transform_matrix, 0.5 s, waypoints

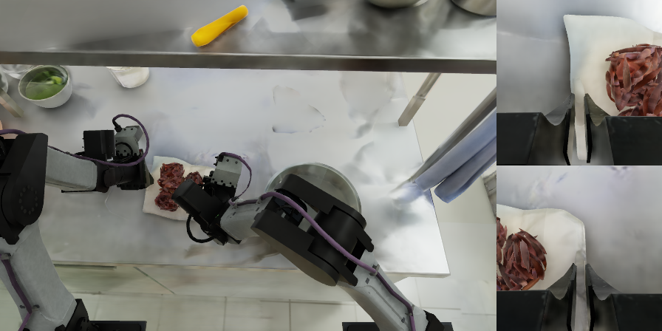R 356 76 43, 82 2 -57, -14 -96 -23, 9. L 395 266 34, 55 -27 -79, -12 -96 24, 9. Camera -4 -19 843, 48 1 -88, 0 -100 -1
right matrix: 0.552 -0.136 0.822 0.356 -0.266 -0.964 0.019 0.076 0.790 -0.230 -0.569 0.043; gripper: 0.009
left matrix: 0.826 -0.119 0.551 0.395 0.040 -0.963 -0.268 0.266 0.562 0.243 -0.791 0.034; gripper: 0.009

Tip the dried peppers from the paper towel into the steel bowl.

right matrix: 0.532 -0.142 0.835 0.359 -0.285 -0.958 0.018 0.075 0.797 -0.247 -0.551 0.048; gripper: 0.000
left matrix: 0.811 -0.148 0.566 0.398 0.034 -0.954 -0.298 0.258 0.584 0.261 -0.768 0.049; gripper: 0.000
